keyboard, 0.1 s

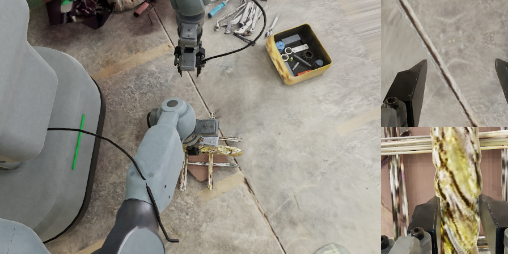R 29 920 219, 21 98 -2, -7 0 -100, 26. L -4 828 448, -1 98 -21, -100 0 6, 49. Camera 979, 0 95 31, 100 0 0

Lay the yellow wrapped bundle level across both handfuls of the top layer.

R> x26
